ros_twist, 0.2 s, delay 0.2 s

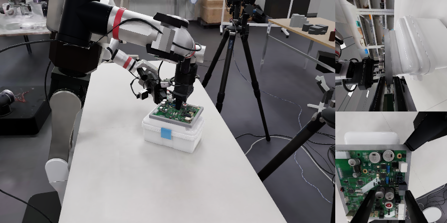R 350 -46 172, -8 8 -99, 56 83 2, 61. L 287 46 148, 20 -98 -10, 0 10 -99, 16. Camera 124 -1061 749, 14 85 -51, 99 -16 0

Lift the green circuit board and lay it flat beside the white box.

right_twist: {linear: {x: 0.001, y: 0.000, z: 0.056}, angular: {x: 0.00, y: 0.00, z: 0.00}}
right_gripper: {position: 0.040}
left_twist: {linear: {x: -0.002, y: -0.003, z: 0.056}, angular: {x: 0.00, y: 0.00, z: 0.00}}
left_gripper: {position: 0.010}
